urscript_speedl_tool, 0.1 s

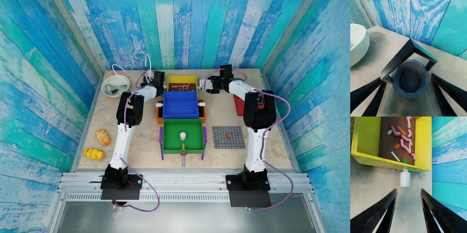R 175 781 666, -49 68 54, 0 -62 78, 43. L -202 821 738, -49 49 72, 83 -1 56, 86. Camera 852, -2 87 49, 100 2 0

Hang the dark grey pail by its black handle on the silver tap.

speedl(in_tool([0.000, 0.000, 0.000, 0.00, 0.00, 0.00]), a=5) # right
rq_move(130) # right
speedl(in_tool([0.000, 0.000, 0.000, 0.00, 0.00, 0.00]), a=5) # left
rq_move(15) # left
